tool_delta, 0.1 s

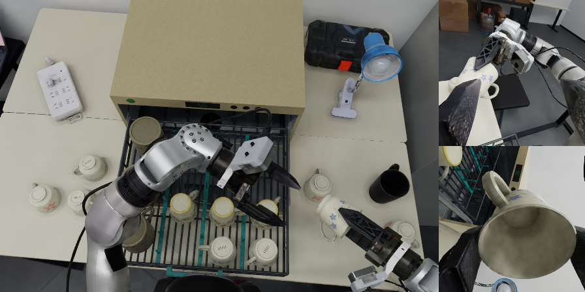R 227 658 140, -71 21 67, -23 -97 7, 66. L 106 560 144, 85 17 -50, -46 -23 -86, 68. Camera 958, 0 92 40, 100 0 0

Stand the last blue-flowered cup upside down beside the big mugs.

R521549496474503491483 L513504501499506498499
